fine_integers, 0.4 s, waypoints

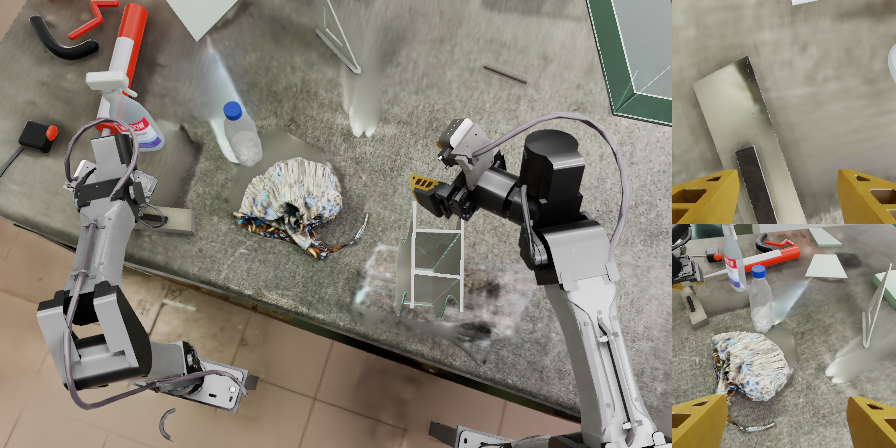R 381 -24 358, 38 82 -43, 92 -40 5, 60. L 294 506 90, 22 39 -89, 97 -17 17, 50. Camera 52 34 1051, 29 7 -96, 24 -97 0
38134,-2381,35849,-18837,-12787,-12283,6018,29433,50604,8979,-21957,-19175,-6521,4967

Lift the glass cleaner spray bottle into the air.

38127,-2390,35869,-18857,-12774,-12275,6110,30437,52456,10144,-25141,-15079,-9401,6348
